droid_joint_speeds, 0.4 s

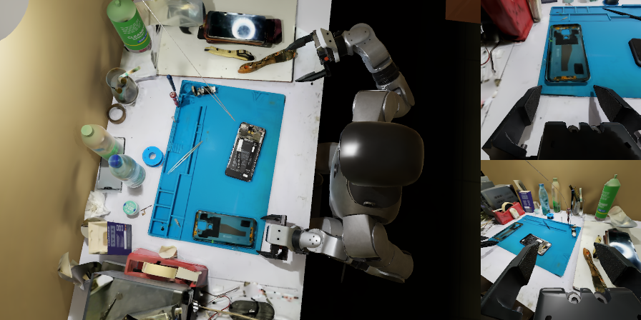R joints 23 -20 -68 -36 32 42 73, 165 -277 188, 88 38 -28, 38 -92 -5, 82. L joints 32 15 -11 -45 -13 39 12, 191 147 23, 79 -1 -61, -3 -100 -1, 82. Camera 244 195 1206, 2 -20 -98, -99 -13 0

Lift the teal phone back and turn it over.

[0.00, 0.00, 0.00, 0.00, 0.00, 0.00, 0.00, 0.00, -0.23, -0.05, 0.04, 0.07, -0.03, 0.17, 0.01, 0.00]
